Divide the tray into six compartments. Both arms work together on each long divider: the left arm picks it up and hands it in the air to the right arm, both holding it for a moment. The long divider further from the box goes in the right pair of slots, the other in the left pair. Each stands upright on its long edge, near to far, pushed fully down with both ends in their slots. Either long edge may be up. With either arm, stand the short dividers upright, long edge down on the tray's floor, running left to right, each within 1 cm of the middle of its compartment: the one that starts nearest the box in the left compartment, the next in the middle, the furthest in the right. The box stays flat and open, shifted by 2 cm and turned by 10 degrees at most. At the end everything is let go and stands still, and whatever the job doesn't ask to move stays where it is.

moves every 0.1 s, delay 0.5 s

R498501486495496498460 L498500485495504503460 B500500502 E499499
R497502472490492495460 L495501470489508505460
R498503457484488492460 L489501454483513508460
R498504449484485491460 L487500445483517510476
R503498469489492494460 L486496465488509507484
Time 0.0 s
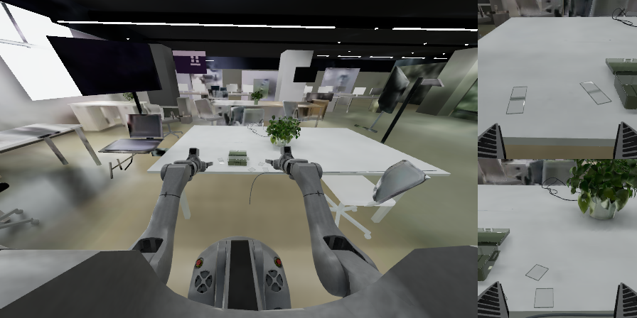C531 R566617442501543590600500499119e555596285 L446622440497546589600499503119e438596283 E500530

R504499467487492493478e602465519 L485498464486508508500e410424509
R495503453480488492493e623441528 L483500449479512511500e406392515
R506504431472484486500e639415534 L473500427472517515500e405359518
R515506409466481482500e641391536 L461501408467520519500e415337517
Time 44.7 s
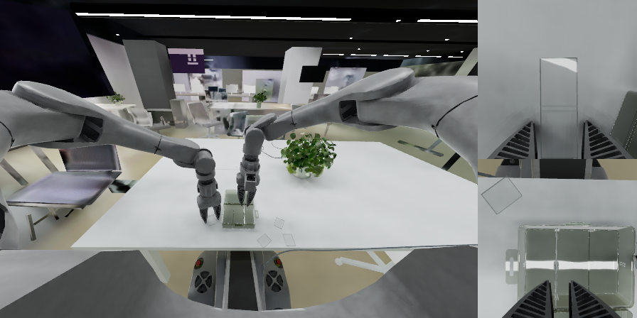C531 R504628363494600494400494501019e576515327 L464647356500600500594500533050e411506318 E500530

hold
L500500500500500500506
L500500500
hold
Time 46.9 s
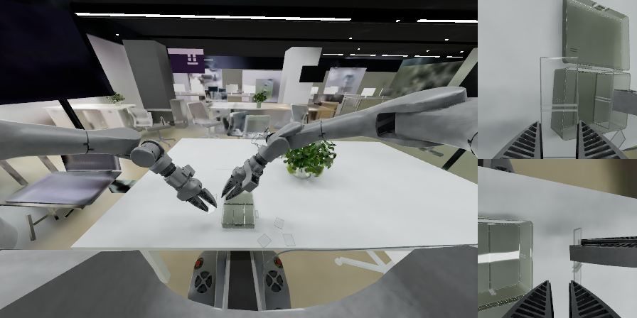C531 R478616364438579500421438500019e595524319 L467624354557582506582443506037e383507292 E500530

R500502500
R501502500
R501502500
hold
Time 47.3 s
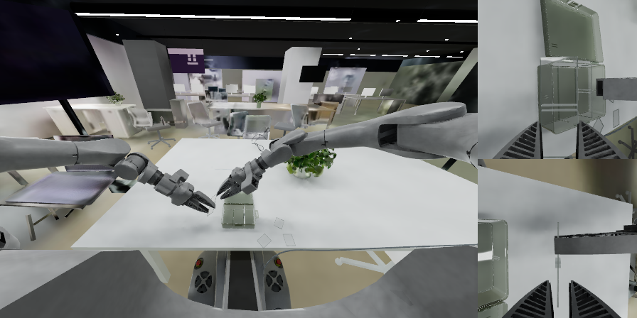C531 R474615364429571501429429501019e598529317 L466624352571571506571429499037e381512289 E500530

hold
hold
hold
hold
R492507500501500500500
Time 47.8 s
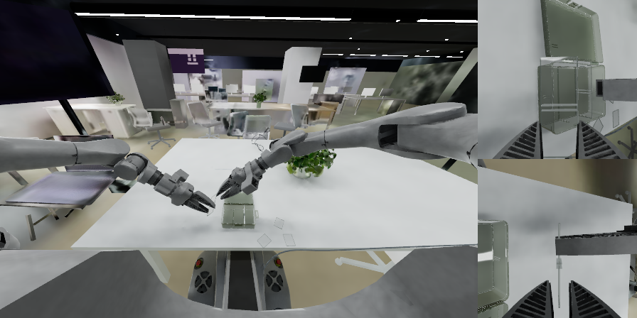C531 R474615364429571501429429501019e597530317 L466623352571570506571429499037e381512289 E500530

R484514501501499500500
R481516500
R483515500
R488510500
R492506500
R496503501501500500486
R498501501501500500486
hold
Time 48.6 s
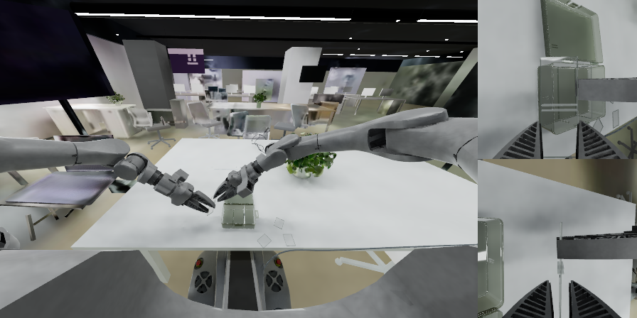C531 R469620364429571501429429500019e594532318 L466623352571570506571429499037e381512289 E500530

hold
R498500500500500500496
hold
hold
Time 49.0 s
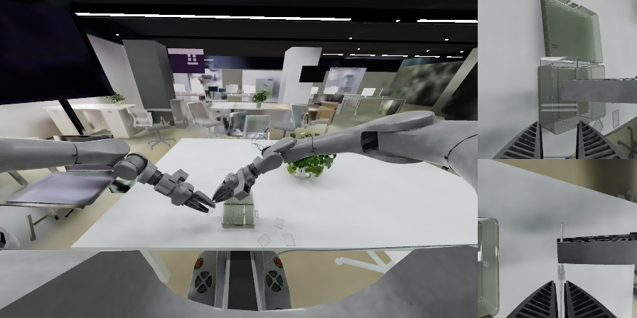C531 R467622364429571501429429499005e592534319 L466623352571570506571429499037e381512289 E500530

hold
hold
hold
L501500500499500500515
L501499500499500500515
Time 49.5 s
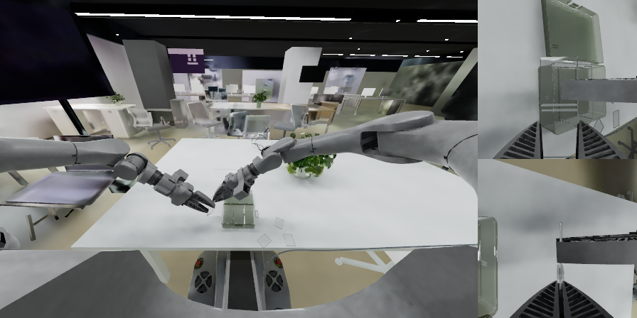C531 R466622364429571501429429499001e592534320 L466623352571571507571429499037e381512289 E500530

L501500499500500500510
hold
hold
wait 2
L498497500
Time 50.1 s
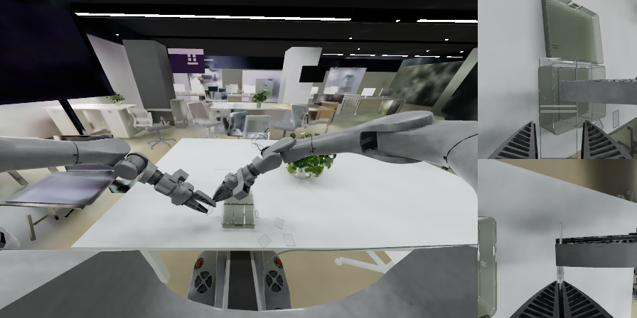C531 R466622364429571501429429499001e592534320 L466623353571571506571429499050e381512290 E500530

L495495500
R510499500499503494499 L492491499
R519498499498505488499 L489489499
R526496502497508482499 L488488500
R529498503497510477499 L488488500
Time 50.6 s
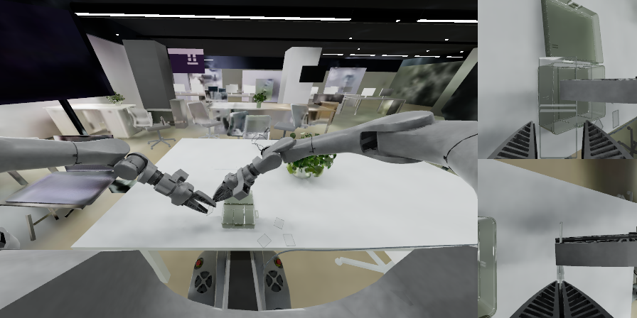C531 R466622364429571501429429499001e592534320 L466623353571571506571429499050e381512289 E500530

R528498503497510476499 L488487500
R527498502497509476499 L487487501
R528500502497509476499 L487487501
R528501502497509476499 L488488500
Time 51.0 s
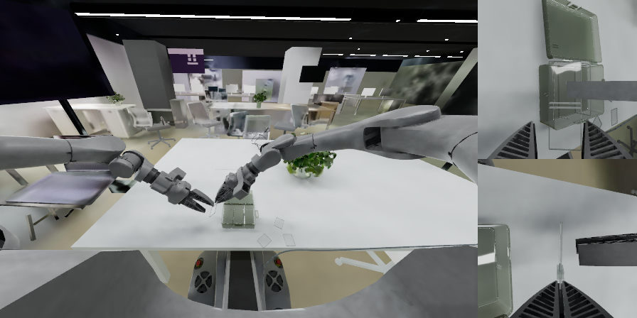C531 R471623363438579502422438506001e591530320 L463621352571571506571429499050e380511287 E500530

R522510502498508481499e468496510 L488488500
R515518502499505486499 L488488500e499491496
R508517500499503493499 L490489500e500490497
R502511499 L492487504
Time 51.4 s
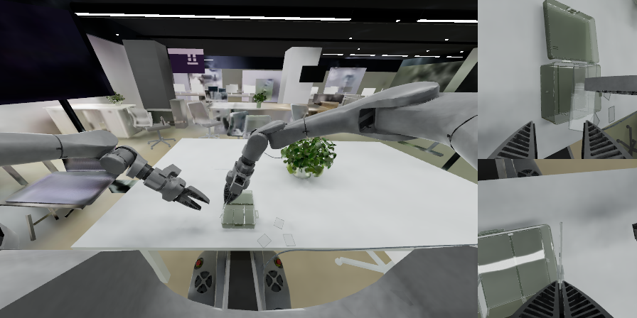C531 R484624363469595503407469521001e584521324 L459616352571571506571429499050e379509285 E500530

R501505500 L496491503
R501503500e496491501 L497498500
R501502500e497491500 L498499499
R498496504
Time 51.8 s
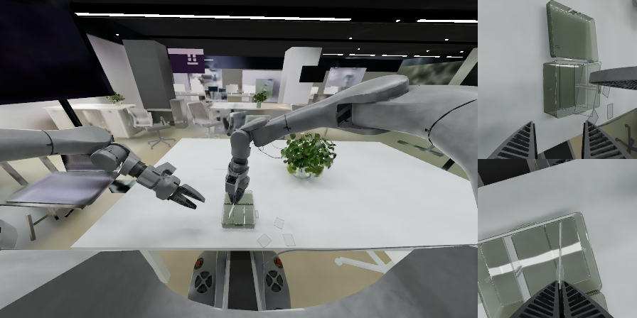C531 R492628363492600502405492531001e573519328 L454613350571571506571429500050e378508283 E500530

R499497503
R499498502
hold
hold
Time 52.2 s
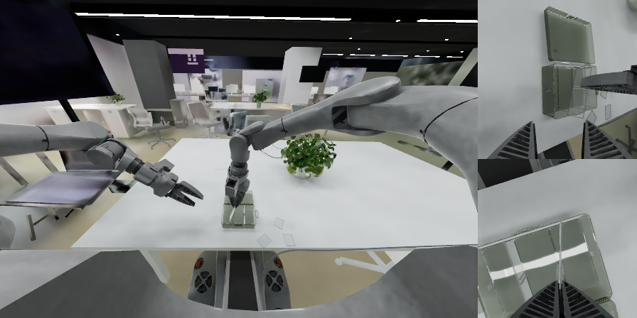C531 R493631362494600501405494532001e572519328 L453610351571571507571429499050e378506282 E500530

hold
hold
hold
R500501500
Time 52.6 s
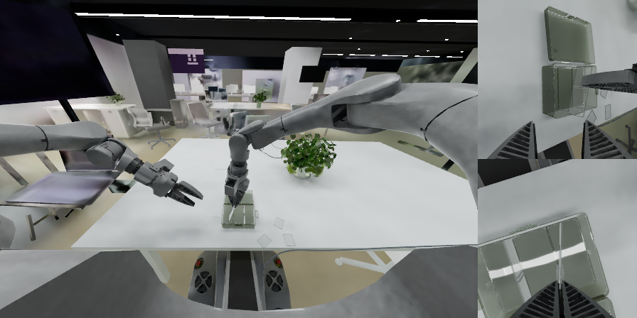C531 R492630363494600502405493532001e571518328 L453610351571571506571429499050e378506282 E500530

R501502499
R501503499
R500504500
R500505500
R500506499e496497500
R500506499499498500499e495497501
R498502500500495500499
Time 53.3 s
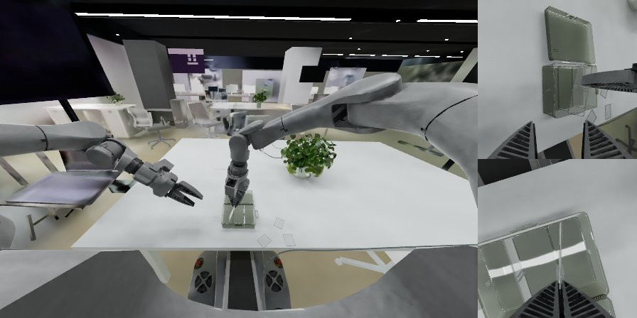C531 R492631363494600502405493531001e571518328 L453610351571571506571429499050e378506282 E500530

R497502500500493500499
R498502500500491500499
R498502500500490500499
R498504498499490500499
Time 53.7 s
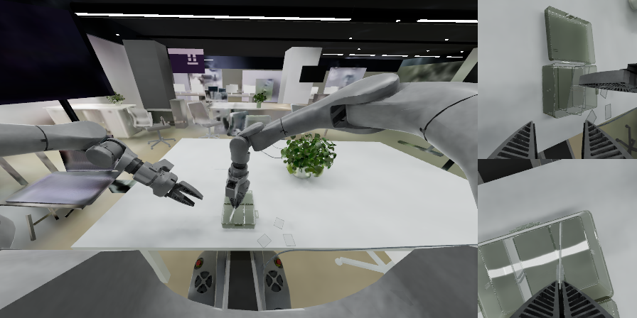C531 R493633363494600502405494531001e571518328 L453610351571571506571429499050e378506282 E500530

R498504498499491500499
R498504498499491500499
R498503498500492500499
R498503498500493500499
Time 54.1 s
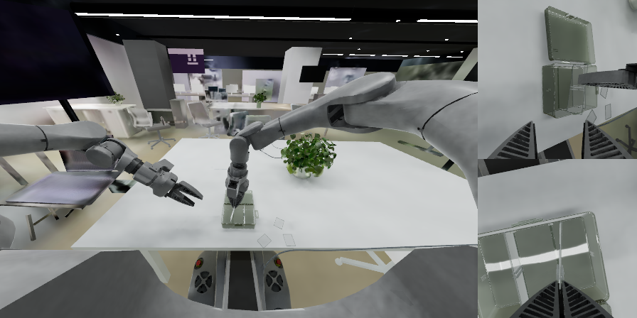C531 R492633364494600502402493520001e569517328 L453610351571571506571429499050e378506282 E500530

R498503498499495500499
R499504498499496500499
R499504498
R499503497
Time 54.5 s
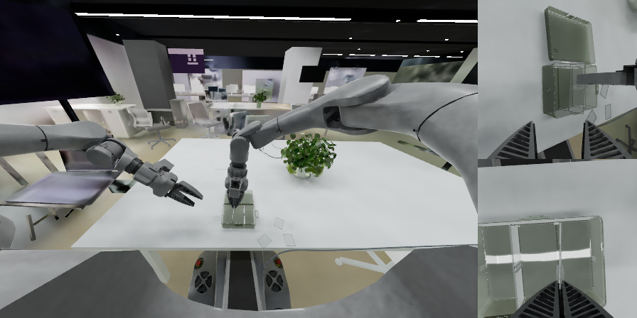C531 R491633364494600501400493507001e568518329 L453610351571571506571429499050e378506282 E500530

R499503498
R499503498
R499503498
R500503498
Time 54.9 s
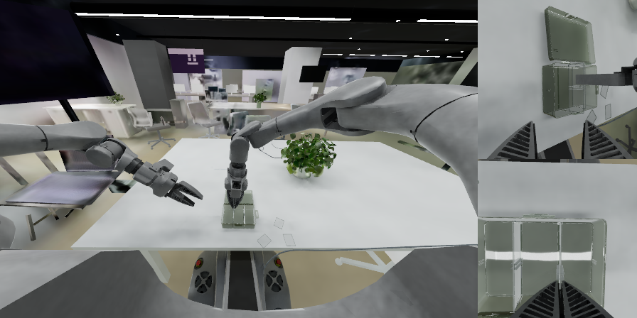C531 R491634364494600500400494500001e567519329 L453610351571571506571429499050e378506282 E500530

R500502499
hold
hold
hold
hold
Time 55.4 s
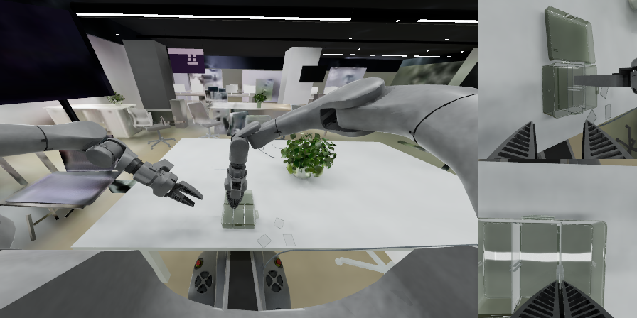C531 R491634363493600500400493500001e566519329 L453610351571571506571429499050e378506282 E500530

hold
R500501501
hold
R500501500
R499501499
R500502500
R500502500
R500502500
hold
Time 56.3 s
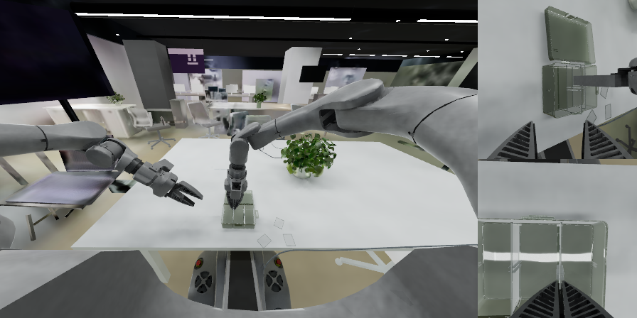C531 R491635363493600500400494500001e566520329 L453610351571571506571429499050e378506282 E500530

hold
hold
hold
R500503500
R500505500
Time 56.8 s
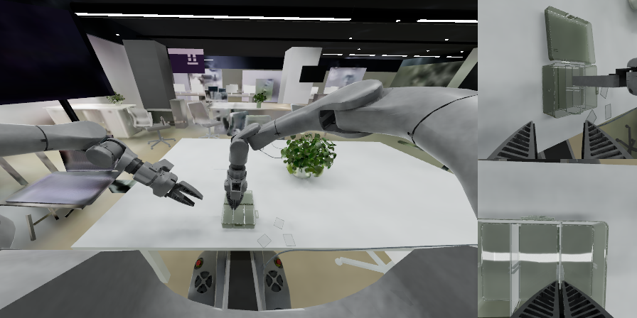C531 R491636363493600500400493500001e566520329 L453610351571571506571429499050e378506282 E500530

R500505500
R500505500
R500505500
R500504500
R500505500
R500506500
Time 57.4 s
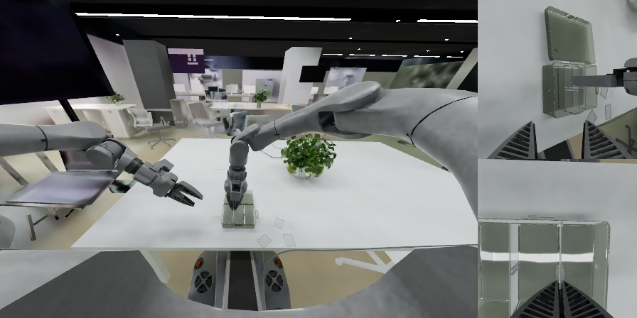C531 R491637363493600500400493500001e566521329 L453610351571571506571429499050e378506282 E500530

R500504499
R500503500
R500503500
R500503500
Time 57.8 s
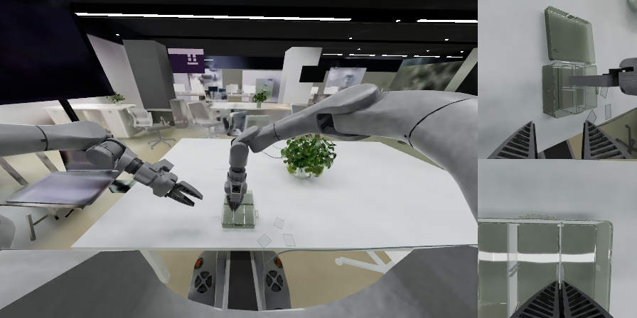C531 R491639363493600500400493500001e566522329 L453610351571571506571429499050e378506282 E500530

R500502499
hold
hold
hold
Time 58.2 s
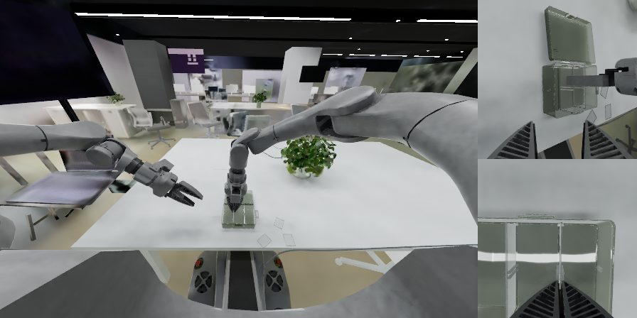C531 R491641363493600500400493500001e565523329 L453610351571571506571429499050e378506282 E500530

hold
R500500500500500500519
R500500500500500500519
R500500500500500500515
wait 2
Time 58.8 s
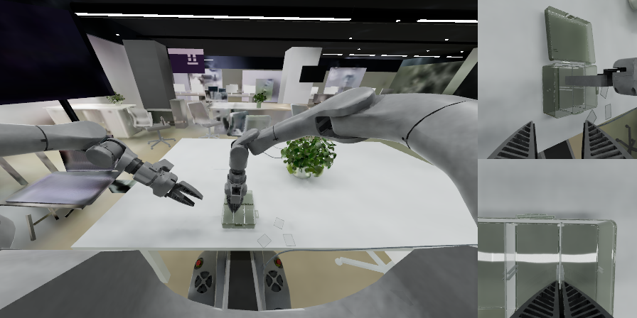C531 R491641363493600500400493500001e565524329 L453610351571571506571429499050e378506282 E500530

hold
hold
hold
hold
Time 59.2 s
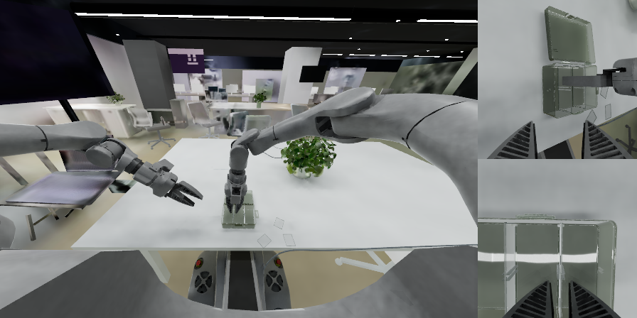C531 R491641363493600500400493500018e565523329 L453610351571571506571429499050e378506282 E500530

R500484500
R500468499
R504457497500510500500
R509457494500519500500
R514473493500526499533
R516488492500529499533
R517498489499530499517
R517500488499530499500
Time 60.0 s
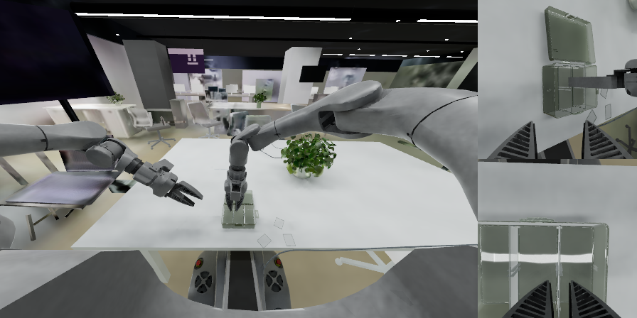C531 R491635362494600499400494503018e567520329 L453610351571571506571429499050e378506282 E500530

R517500488499531499500
R517500488499531499500
R517500489499530499500
R517501487499530499500
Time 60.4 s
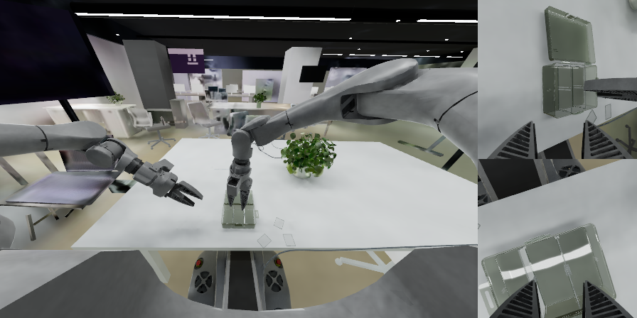C531 R496627358494600500407495538049e574512327 L453610351571571506571429499050e378506282 E500530

R517503485499531499500
R518504485498530499500
R519505484498530499500
R519505483498531499500
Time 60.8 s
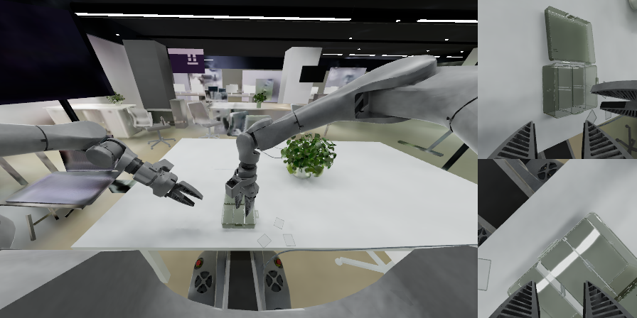C531 R502628353496600500432497573050e579512326 L453610351571571506571429499050e378506282 E500530

R521507481498531498500
R522509479497530498500
R521506482498531498500
R519502486500534499500
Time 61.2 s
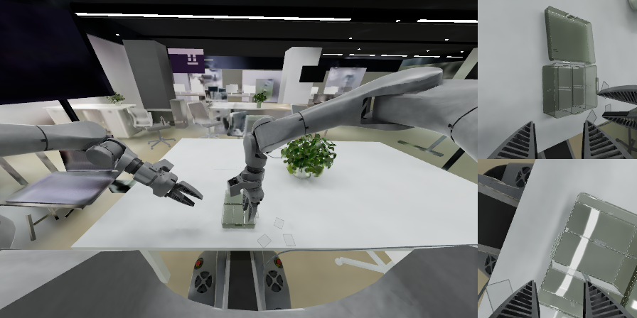C531 R508628348496600501469498595050e582517325 L453610351571571506571429499050e378506282 E500530

R521501485500538499500e520475492
R522500486500542498500e525468489
R522495494502544498500e526467487
R522495495502542498500e527472484
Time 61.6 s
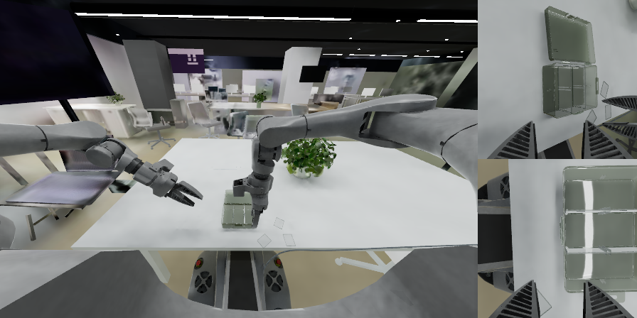C531 R514630342498600500507500600050e584526324 L453610351571571506571429499050e378506282 E500530

R514495499502531499500
R507496499502522500500
R503497499501512501500
R500497500501504501500e502489498
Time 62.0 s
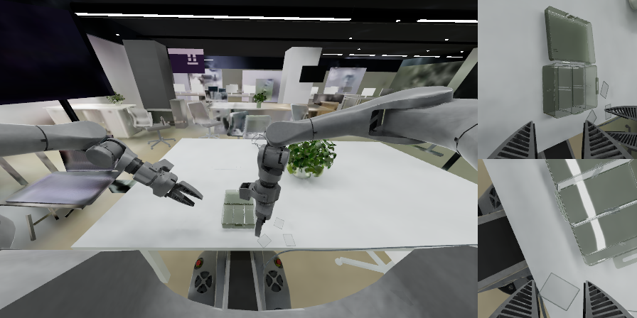C531 R521633334499600498546502589050e590522322 L453610351571571506571429499050e378506282 E500530

R499498501e498489500
R496496504
R497497503
R498498502
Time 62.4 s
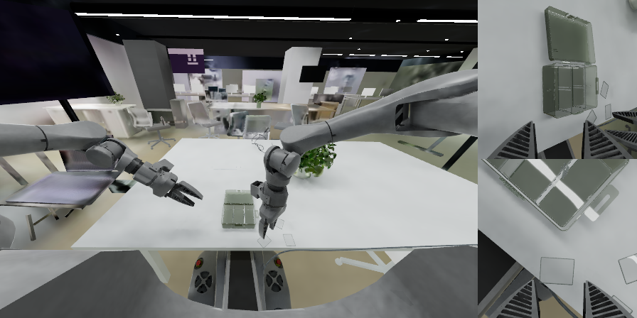C531 R527633332501600500576500564050e598516318 L453610351571571506571429499050e378506282 E500530

R498498501
R498499501
hold
hold
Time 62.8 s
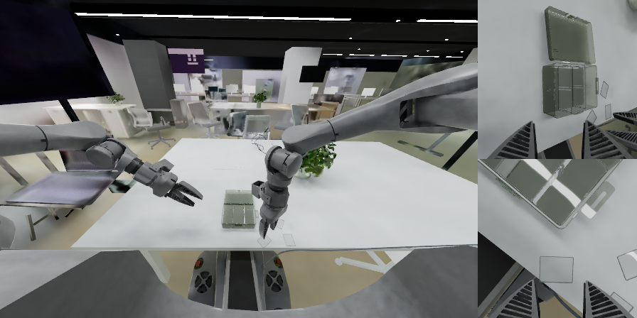C531 R527633331501600500578499563050e598514317 L453610351571571506571429499050e378506282 E500530

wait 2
R500511500
R499520500
R500522497
R500519496499501500500e492498505
R500517496e492494505
R498510503
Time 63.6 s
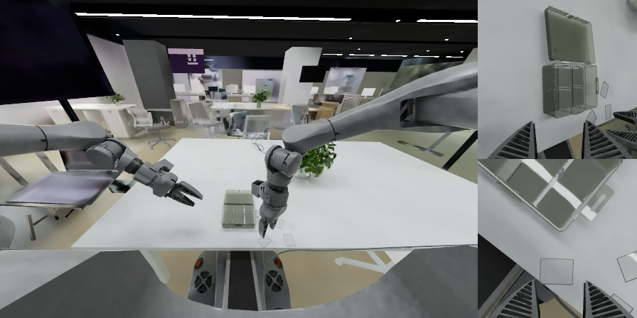C531 R526633332500600501578500563050e598514317 L453610351571571506571429499050e378506282 E500530

R499509502
R501510499
R501510497
R501508498e494496503
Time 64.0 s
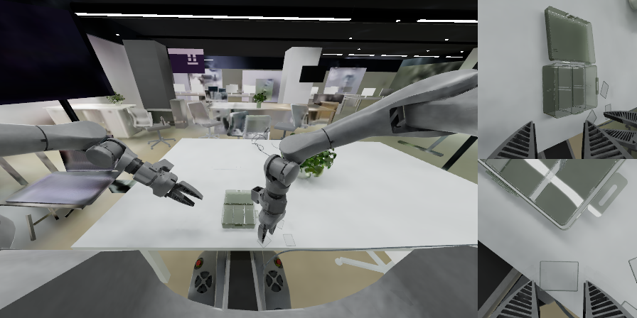C531 R526640331500600499579500562050e596516318 L453610351571571506571429499050e378506282 E500530

R501508498e494495503
R500505503
R500505501
R501503499
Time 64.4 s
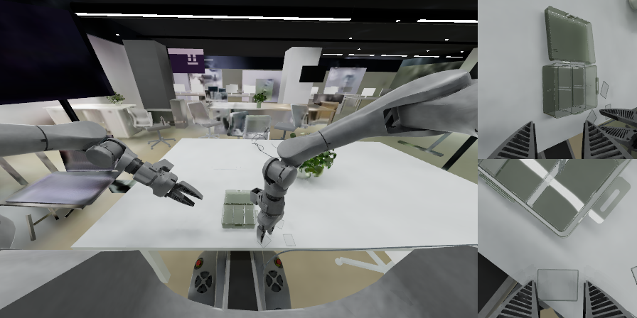C531 R525643332500600501578500562050e595516319 L453610351571571506571429499050e378506282 E500530

R501503498
R501502498
R501502498
R501502498
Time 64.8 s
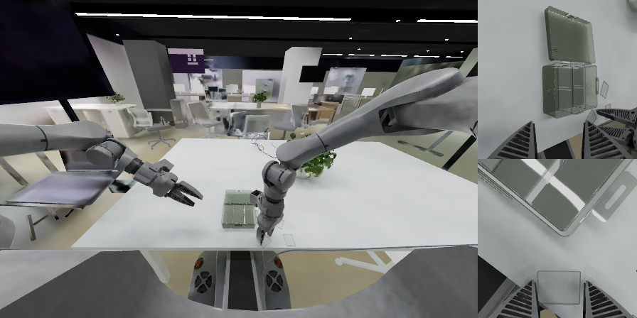C531 R525646332500600500578500562050e593515320 L453610351571571506571429499050e378506282 E500530

R501502498
R501501499
hold
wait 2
R500502500
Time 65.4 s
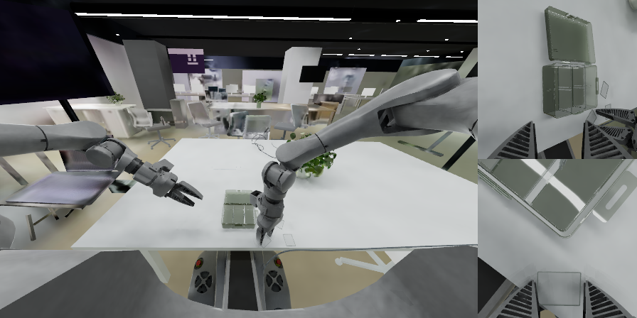C531 R525646332500600500578500562050e593516320 L453610351571571506571429499050e378506282 E500530

R500504500
R500503499
hold
hold
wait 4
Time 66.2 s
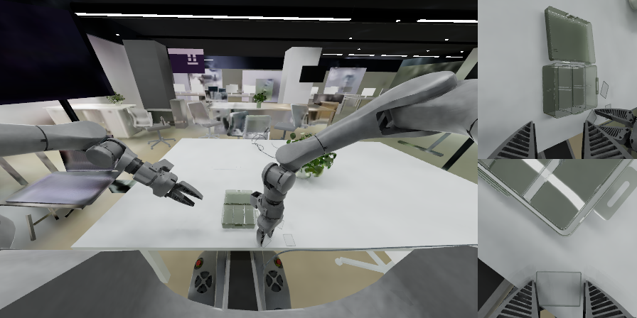C531 R526647332500600500578500562050e593516320 L453610351571571506571429499050e378506282 E500530

hold
hold
hold
hold
R500501500
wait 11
R500501500
hold
hold
hold
hold
R500500500500501500495
R500500500500501500495
R500500500500500500495
R501499500500500500495
R501499499500500500495
R501499499500500500495
R501499499500500500495
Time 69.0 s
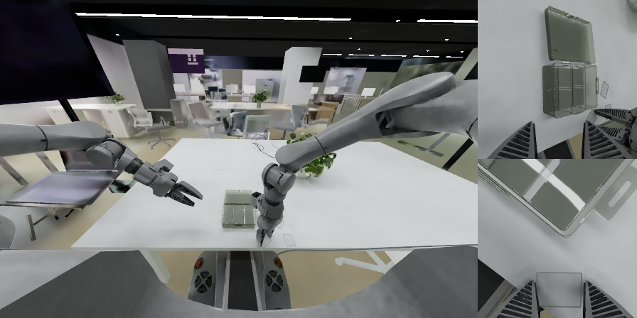C531 R525648332500600500578500562048e593517320 L453610351571571506571429499050e378506282 E500530

R501499499499500500495
R501500499499500500495
R501500499500500500508
R501499499
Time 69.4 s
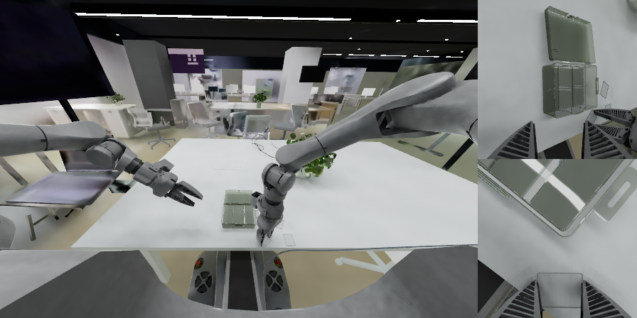C531 R525648332500600500579500562044e593517320 L453610351571571506571429499050e378506282 E500530

R501499499
R501500499
R501500499
R501494503 L506501501500499500470
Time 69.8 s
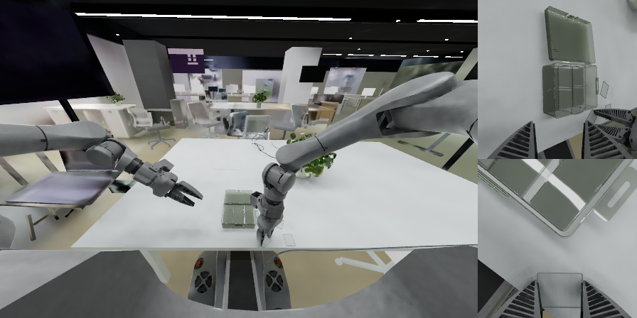C531 R525648332500600500579500562044e593517320 L453610351571571506571429499050e378506282 E500530

R501489507 L512501501500499500470
R500483508500499500500 L521501501501499499486
R499480508500498502500 L525501501
R500480508500495505500 L527501500502499500500
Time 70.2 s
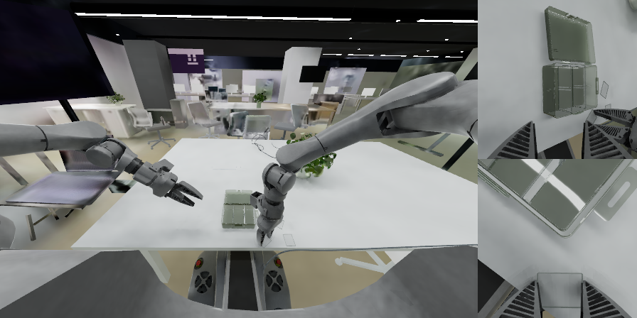C531 R525648332500600500579500562044e593516320 L453610351571571506571429499050e378506282 E500530

R501480511501492507500 L527502500
R502481511501491508500 L527501500502499499500
R503482512502491508500 L527501501
R505483512502491508500 L527502499501499500500e504496506
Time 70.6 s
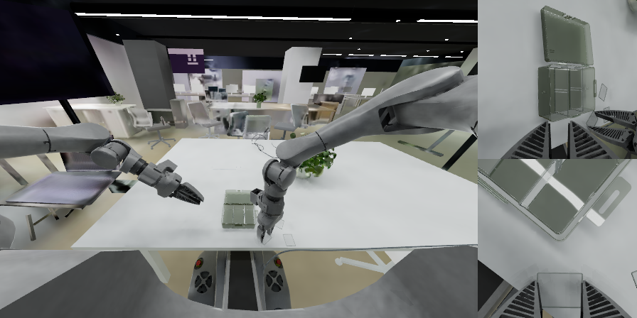C531 R526644334499600500578501563044e594514320 L458611352571570508571429500019e378506282 E500530

R505484513502491508500 L527502499
R506485513502492508500 L528497503503499500500
R506486513502492508500 L528499502
R506487514503492508500 L528501499501499499500
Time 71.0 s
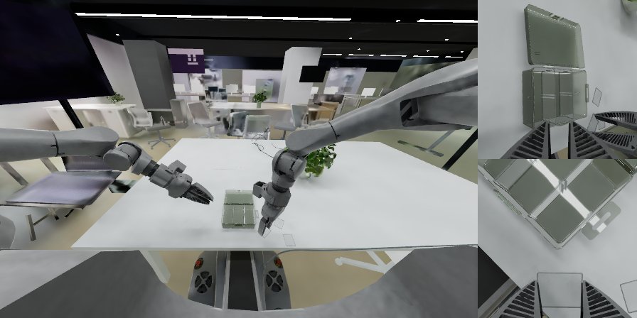C531 R525638338489599500570508571044e600512316 L468611353570570511571429499020e379506283 E500530

R506488514503492508500 L527503499501499500500
R506488514503492508500 L527503498501498500500
R505488515504492508500 L527503498
R505490515504492508500 L527503497500499500500
